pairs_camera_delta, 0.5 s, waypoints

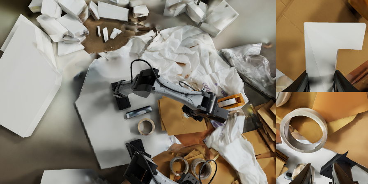R 190 392 866, -11 4 99, -63 77 -10, 26. L 256 93 940, 1 17 99, 81 57 -11, 31. Camera 1113, 0 -23 -97

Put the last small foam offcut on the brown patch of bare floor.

R: position x=+0 y=+0 z=+0 grip=+1 | L: position x=-71 y=-163 z=+42 rotation rx=-0.4 ry=-6.4 rz=-24.0 grip=-6
